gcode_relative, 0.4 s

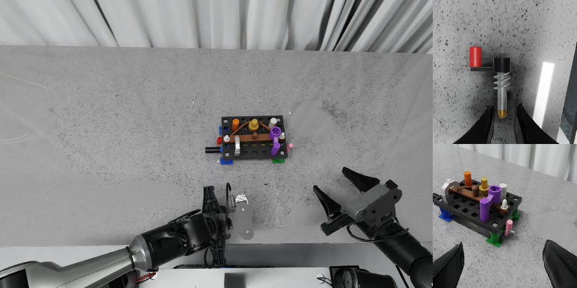R 209 -194 161, 80 46 -38, 53 -85 9, 67. L 139 32 29, 20 -33 -92, -97 -19 -14, 17. Camera 61 52 740, 37 0 -93, 2 -100 0

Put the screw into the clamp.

T1 G91 G1 X0.0 Y0.0 Z0.0 A0.0 B0.0 C0.0 S67.1
T2 G91 G1 X1.4 Y-3.1 Z-8.8 A0.0 B0.0 C0.0 S16.3
